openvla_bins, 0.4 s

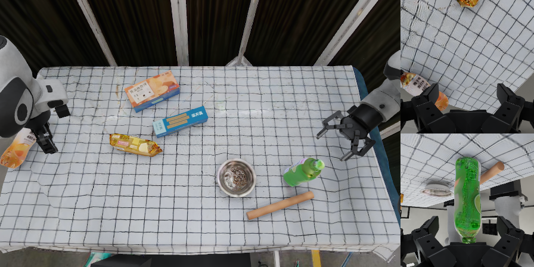R 401 45 733, -70 69 19, 64 72 -27, 85. L -428 11 674, -19 50 85, 49 80 -36, 85. Camera 852, 1 -36 -93

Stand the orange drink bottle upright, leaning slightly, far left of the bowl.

128 128 128 128 128 128 255 57 105 179 119 85 77 255
